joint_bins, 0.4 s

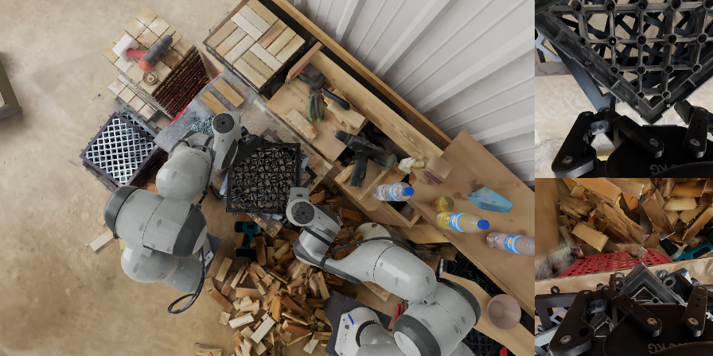R joints 12 32 41 -126 -37 144 17, 308 66 27, 0 0 -100, -91 42 0, 82. L joints -6 13 7 -145 -5 158 -59, 460 403 29, 0 0 -100, -91 41 0, 82. Camera 283 176 1282, 8 3 -100, 41 -91 0

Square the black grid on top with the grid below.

147 126 123 129 136 129 179 236 130 142 119 152 133 118 158 238
